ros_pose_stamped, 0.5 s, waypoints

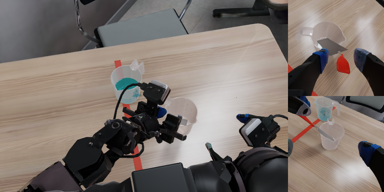R 219 -207 203, 84 44 -32, 49 -86 10, 94. L 294 -105 179, 45 -67 -59, -70 -67 23, 37. Camera -128 46 953, 53 -10 -84, -19 -98 0
right_pose: {position: {x: 0.2186, y: -0.2068, z: 0.2025}, orientation: {x: -0.778, y: -0.238, z: -0.571, w: 0.108}}
right_gripper: {position: 0.0938}
left_pose: {position: {x: 0.2937, y: -0.1052, z: 0.1790}, orientation: {x: 0.839, y: -0.303, z: 0.365, w: 0.266}}
left_gripper: {position: 0.0372}

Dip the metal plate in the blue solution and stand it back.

right_pose: {position: {x: 0.2186, y: -0.2066, z: 0.2026}, orientation: {x: -0.778, y: -0.238, z: -0.571, w: 0.108}}
left_pose: {position: {x: 0.2757, y: -0.0786, z: 0.2013}, orientation: {x: 0.838, y: -0.306, z: 0.366, w: 0.263}}
left_gripper: {position: 0.0483}
